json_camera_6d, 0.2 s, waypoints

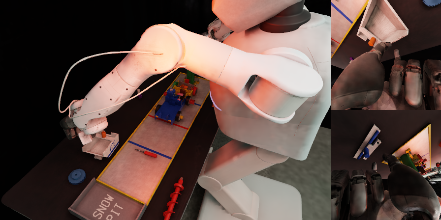R 185 -310 1352, -12 83 54, 87 36 -35, 28, tips -53 -74 197, -50 -112 198, -28 -77 96, -8 -81 90, 9 -89 81. L -309 103 875, 0 74 67, -96 -19 21, 16, tips -50 80 193, -49 105 193, -29 79 95, -10 81 92, 9 87 82. Camera 765, 0 -73 -68
{"right": {"position": [0.185, -0.310, 1.352], "rotation": [0.481, -0.429, 0.765, 0.868, 0.357, -0.345], "gripper": 0.028, "thumb": [-0.053, -0.074, 0.197], "index": [-0.050, -0.112, 0.198], "middle": [-0.028, -0.077, 0.096], "ring": [-0.008, -0.081, 0.090], "little": [0.009, -0.089, 0.081]}, "left": {"position": [-0.309, 0.103, 0.875], "rotation": [-0.279, 0.646, -0.710, -0.960, -0.188, 0.206], "gripper": 0.016, "thumb": [-0.050, 0.080, 0.193], "index": [-0.049, 0.105, 0.193], "middle": [-0.029, 0.079, 0.095], "ring": [-0.010, 0.081, 0.092], "little": [0.009, 0.087, 0.082]}}

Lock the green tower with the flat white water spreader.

{"right": {"position": [0.175, -0.335, 1.370], "rotation": [0.423, -0.558, 0.714, 0.905, 0.293, -0.307], "gripper": 0.029, "thumb": [-0.053, -0.074, 0.197], "index": [-0.050, -0.112, 0.198], "middle": [-0.028, -0.077, 0.096], "ring": [-0.008, -0.081, 0.090], "little": [0.009, -0.089, 0.081]}, "left": {"position": [-0.309, 0.103, 0.875], "rotation": [-0.280, 0.646, -0.710, -0.960, -0.189, 0.207], "gripper": 0.018, "thumb": [-0.049, 0.081, 0.192], "index": [-0.049, 0.105, 0.193], "middle": [-0.029, 0.079, 0.095], "ring": [-0.010, 0.081, 0.092], "little": [0.009, 0.088, 0.082]}}
